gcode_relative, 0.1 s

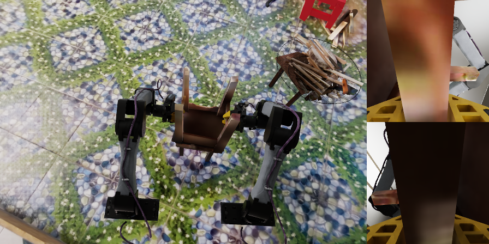R 399 -150 457, 11 99 -11, -27 -8 -96, 30. L 412 52 462, -7 -100 -6, 25 -8 97, 29. Camera -9 40 1336, 40 0 -92, 4 -100 2

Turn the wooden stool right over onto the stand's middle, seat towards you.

T1 G91 G1 X0.4 Y0.3 Z0.6 A0.5 B4.4 C-0.2 S24.5
T2 G91 G1 X0.0 Y0.2 Z0.5 A0.5 B4.6 C0.4 S23.1
